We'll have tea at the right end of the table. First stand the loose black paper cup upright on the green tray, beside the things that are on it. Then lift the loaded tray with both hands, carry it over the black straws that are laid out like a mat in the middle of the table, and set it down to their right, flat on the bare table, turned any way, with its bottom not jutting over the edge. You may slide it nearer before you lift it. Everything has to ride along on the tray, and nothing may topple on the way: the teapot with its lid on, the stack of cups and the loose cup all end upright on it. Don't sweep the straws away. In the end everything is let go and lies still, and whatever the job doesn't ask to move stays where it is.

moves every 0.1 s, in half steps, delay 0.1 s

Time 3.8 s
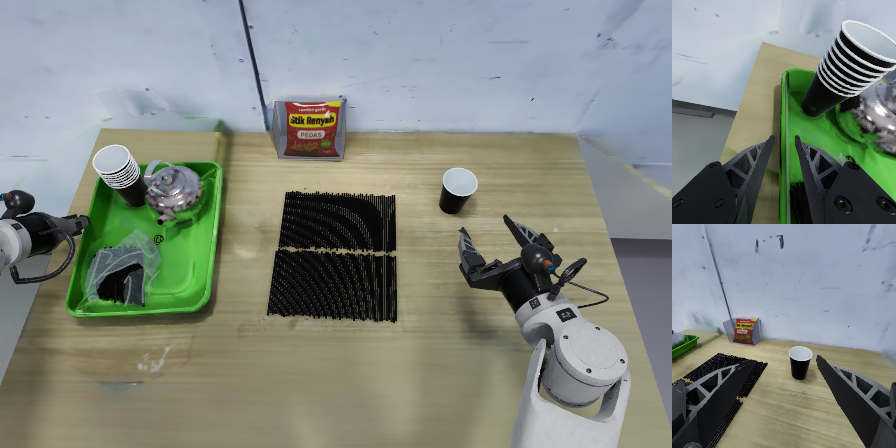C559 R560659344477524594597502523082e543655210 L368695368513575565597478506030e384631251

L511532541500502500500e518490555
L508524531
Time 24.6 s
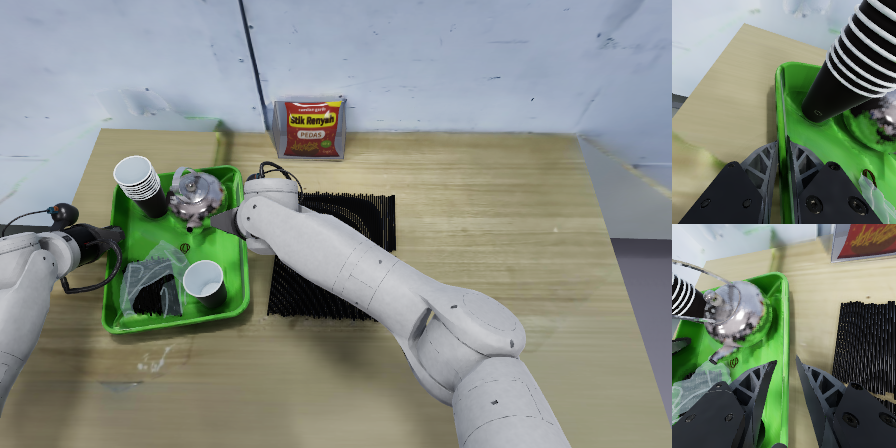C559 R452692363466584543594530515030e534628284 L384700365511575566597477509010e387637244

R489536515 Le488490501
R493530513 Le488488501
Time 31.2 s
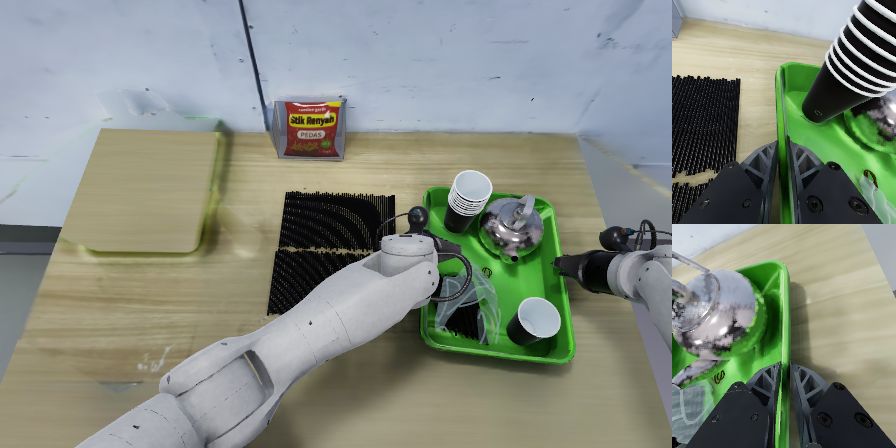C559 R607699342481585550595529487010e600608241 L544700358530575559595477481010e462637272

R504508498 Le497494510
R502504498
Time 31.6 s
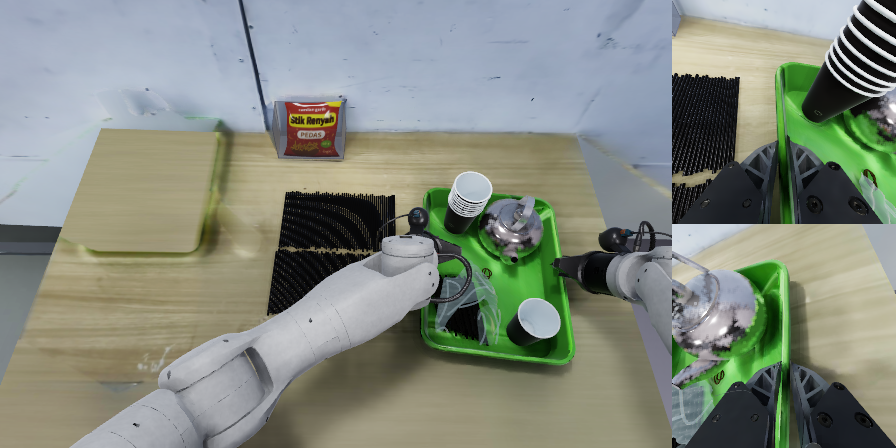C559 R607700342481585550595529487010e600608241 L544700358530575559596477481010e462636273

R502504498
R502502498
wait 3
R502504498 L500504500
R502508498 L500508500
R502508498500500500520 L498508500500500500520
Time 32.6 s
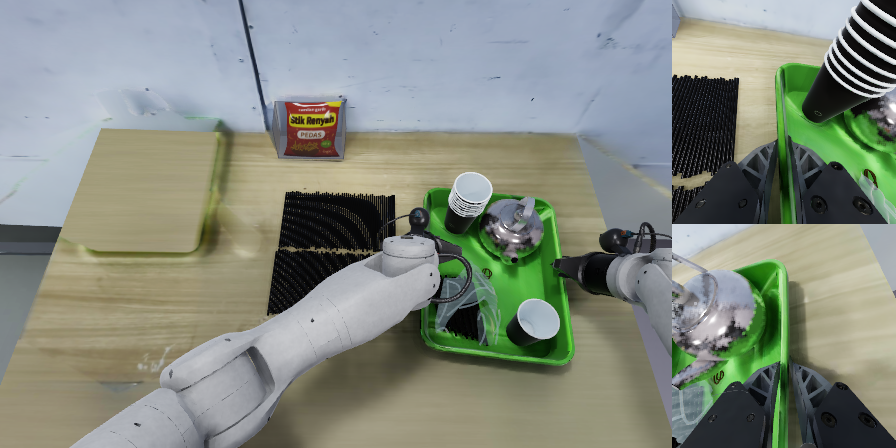C559 R609701342482585550595528486027e600608241 L544701359529575560596478480027e462636273

R490502501 L500504498
R490502501 L500504496
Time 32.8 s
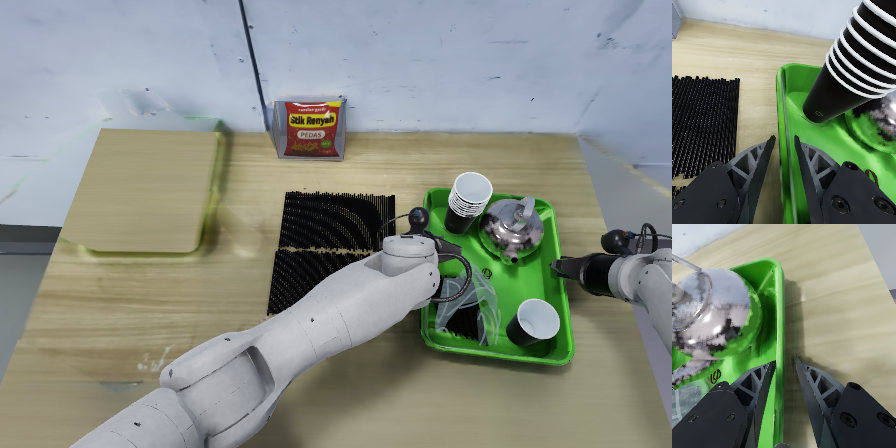C559 R609701342482585550595528486029e600609241 L544701359529575560596479480029e462635273

R490502501 L502504496
R492500501 L502504496
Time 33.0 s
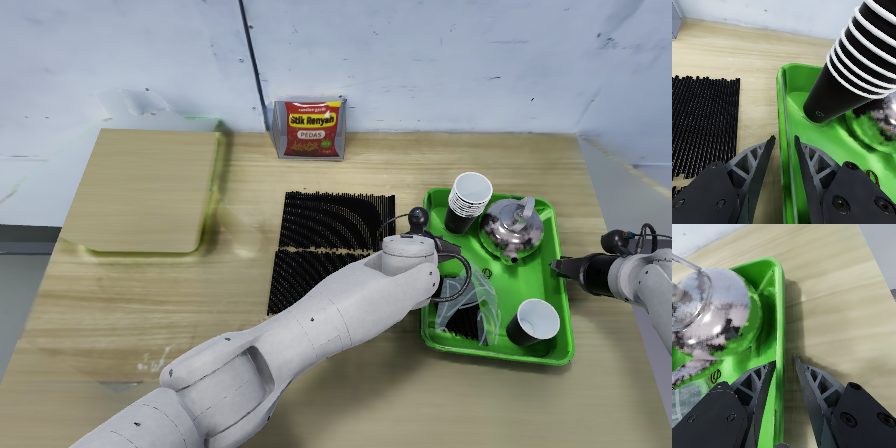C559 R608701342482585550595529486029e600609241 L544701359529575559596478481029e462635273

R496490498 L498492494
R502478496 L495482492
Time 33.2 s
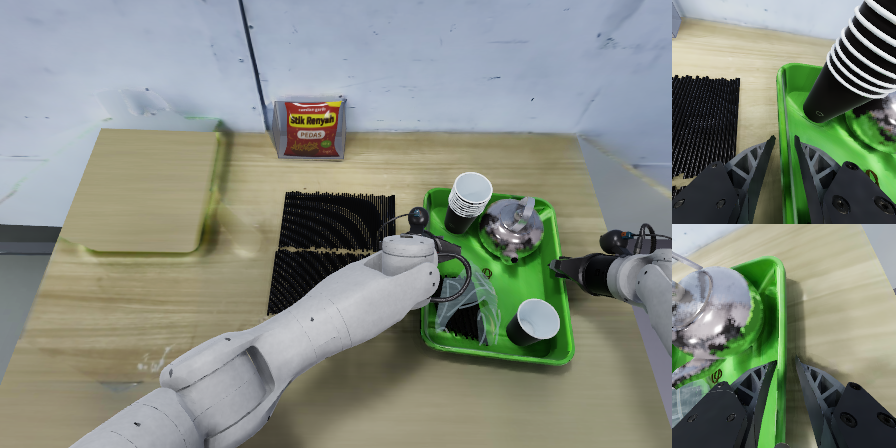C559 R607701342481585550595530487029e600608241 L544700358529575559596478481029e461636273

R515452491 L487456491
R521432486 L481438487
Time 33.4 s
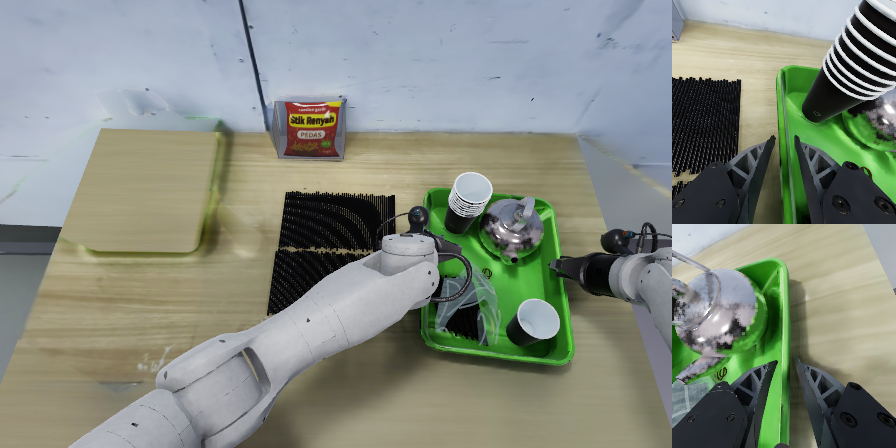C559 R608698341480585549595530487029e601607240 L543698358529575559596478481029e460637273

R539420487 L465424491
R553418486 L449422492
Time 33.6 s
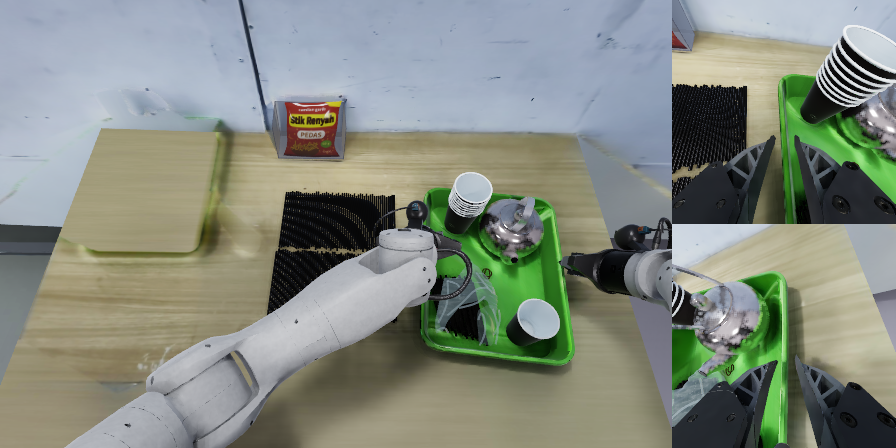C559 R611690339480585549595530487029e603602237 L540689356529576559596478480029e455639272

R565416489502502498540 L435422495502498498540e438518501
R573416489502502498540 L431422495502498498540e440514500
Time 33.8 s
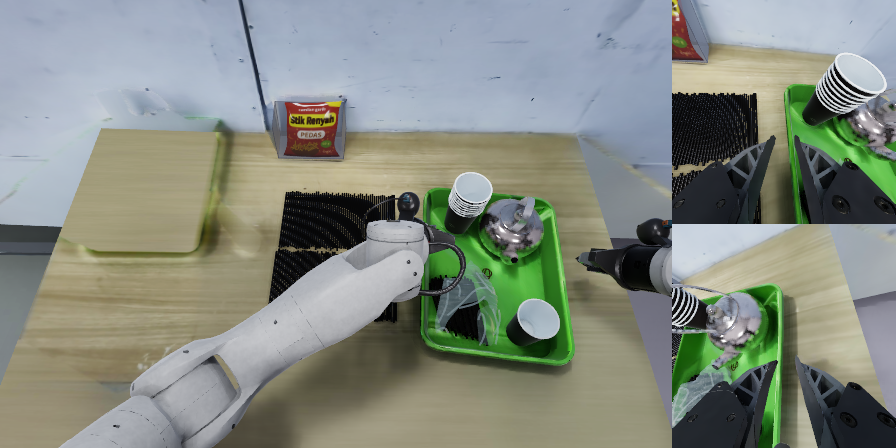C559 R617682337480585549595529487042e604598235 L534681355529575559596478481042e449641272

R566428491502502498540 L438432499502500500540
R560436494502502500520 L448442498500500498520
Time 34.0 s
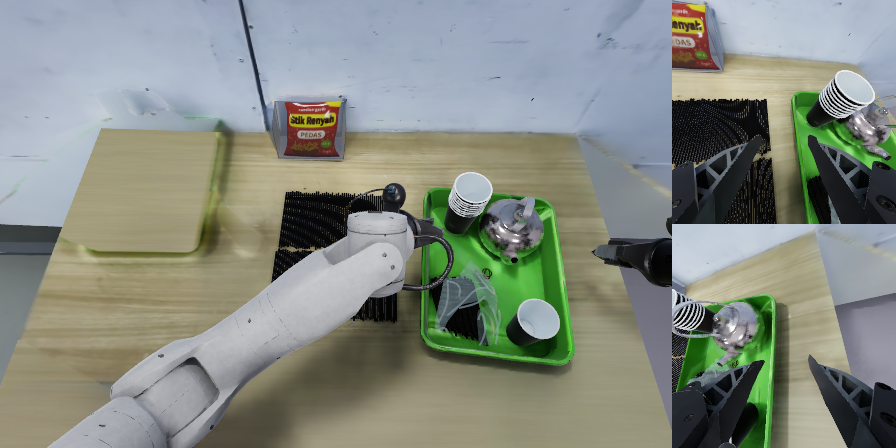C559 R623674336481585549595529487074e604596234 L527674355529575559596478481073e444642272

R532464498502502500508 L470470498500500498509
R516484501 L488490501
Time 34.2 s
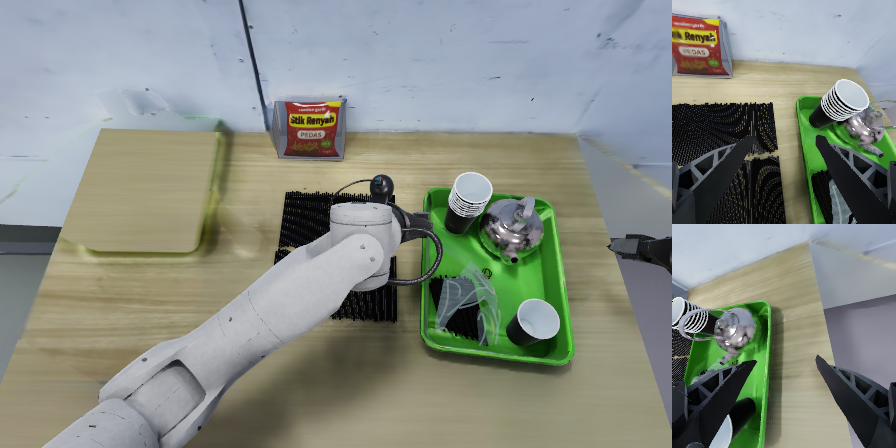C559 R627670336481585550595529486081e604595234 L523669355530575559595477481081e442643272

hold
hold
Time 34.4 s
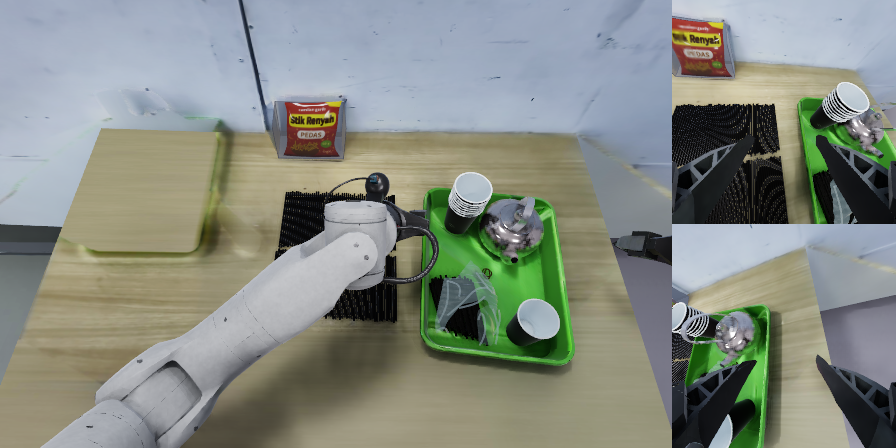C559 R627670336481585550595529486081e604595234 L523670355530575559596477481082e441643272

hold
hold
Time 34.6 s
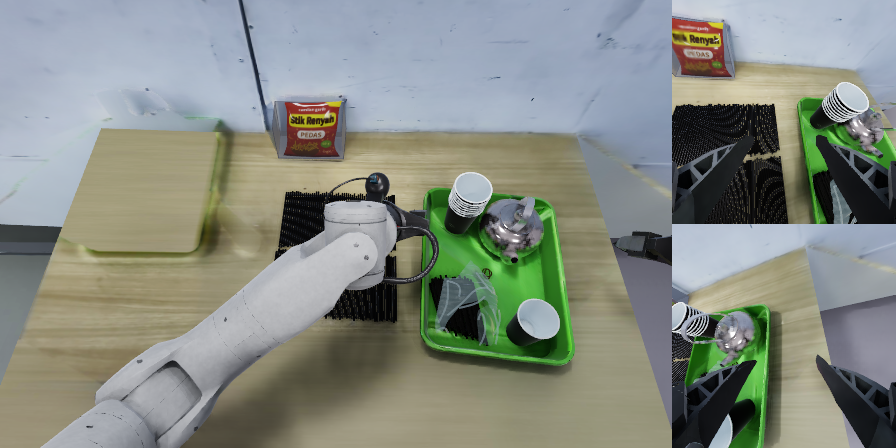C559 R627670336481585550595529486081e604595234 L523670355530575559595477481082e441643272

hold
hold
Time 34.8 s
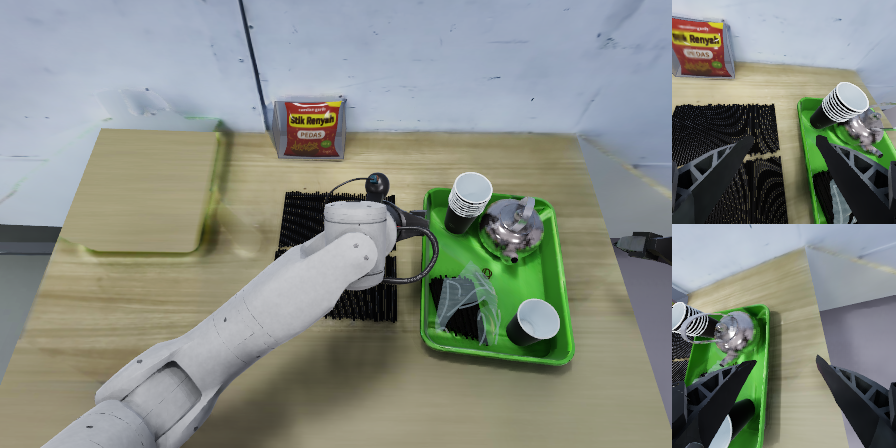C559 R627670336481585550595529486081e604595234 L523670355530575559595477481082e441643272

hold
hold
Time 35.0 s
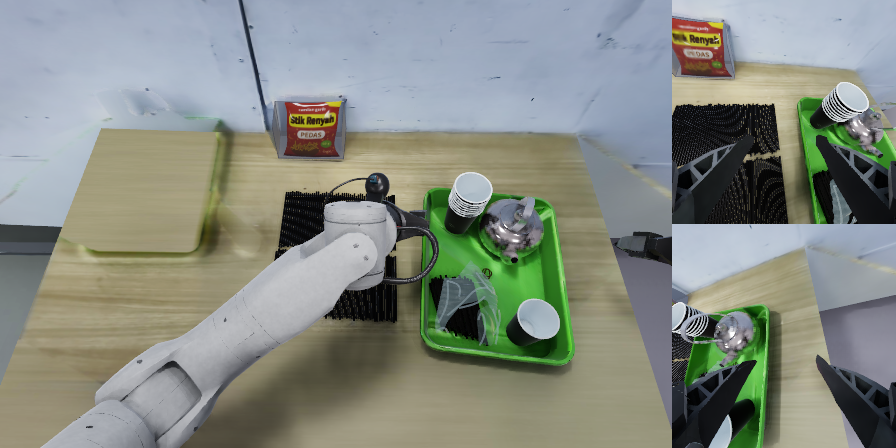C559 R627670336481585550595529486081e604595234 L523670355530575559595477481082e441643272

hold
hold
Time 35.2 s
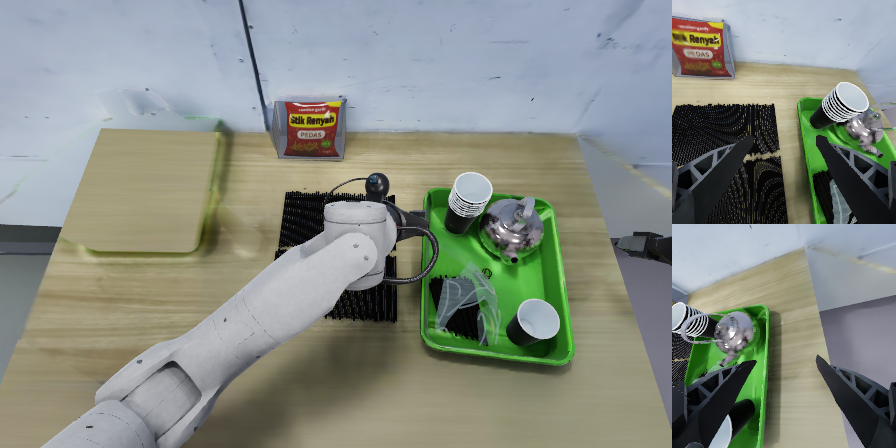C559 R627670336482585550595529486081e604595234 L523670355530575559595477481082e441643272

hold
hold
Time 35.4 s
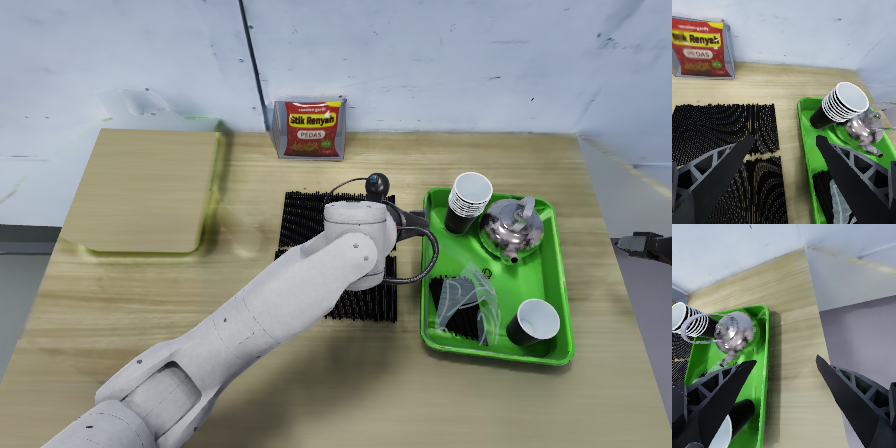C559 R627670336482584550595529486081e604595234 L523670355530575559595477481082e441643272

hold
hold
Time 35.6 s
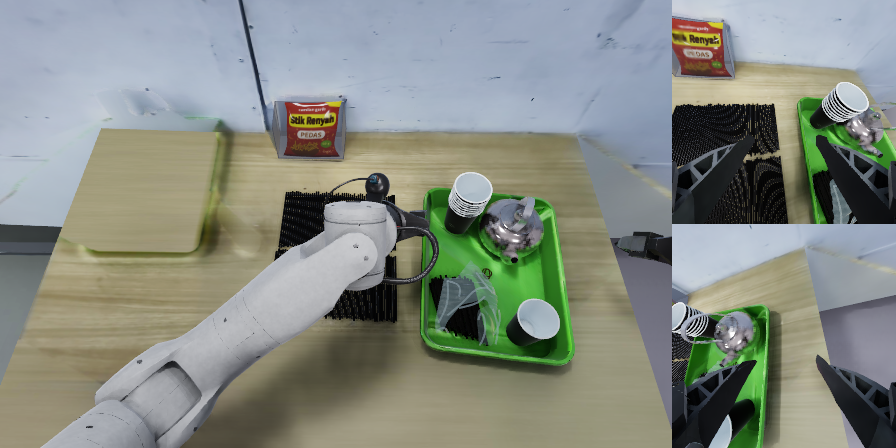C559 R627670336482584550595529486081e604595234 L523670355530575559595477481082e441643272

done
